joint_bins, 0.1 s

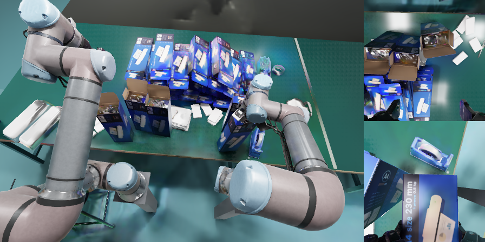R joints 79 -106 130 -114 -91 -115, 362 -242 345, 0 0 -100, -97 -24 0, 72. L joints 87 -119 97 -94 -87 -1, 370 434 688, 46 4 -89, -1 100 3, 87. Camera -194 46 1226, 51 3 -86, 9 -100 2

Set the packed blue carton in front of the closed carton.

129 128 128 128 128 129 145 128 128 128 128 128 128 254
